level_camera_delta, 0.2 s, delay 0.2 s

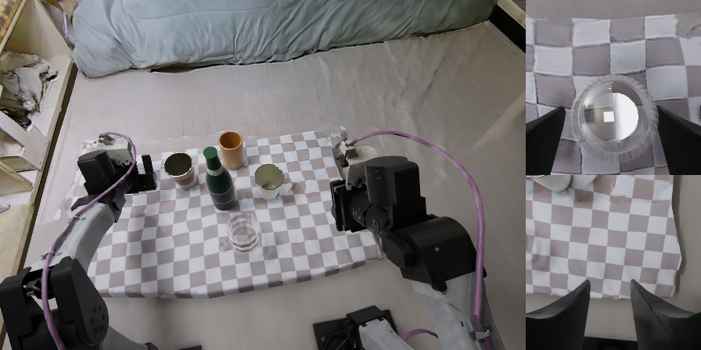R 172 539 220, -18 74 65, 96 0 27, 38. L -374 705 390, -7 60 80, 100 0 9, 87. Camera 755, 0 87 49, 100 0 0

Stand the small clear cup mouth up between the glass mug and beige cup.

R500500500500500500501 L500501500500500500460
